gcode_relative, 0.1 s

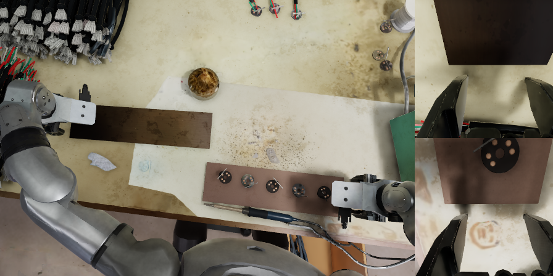R 161 -234 16, 1 5 -100, 100 3 1, 54. L 244 429 13, -1 19 -98, -100 -7 0, 52. Camera 132 68 610, 19 4 -98, 14 -99 -1

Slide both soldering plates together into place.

T1 G91 G1 X-0.4 Y-0.2 Z-0.4 A0.0 B0.0 C0.0 S51.9
T2 G91 G1 X0.0 Y0.0 Z0.0 A0.0 B0.0 C0.0 S51.6
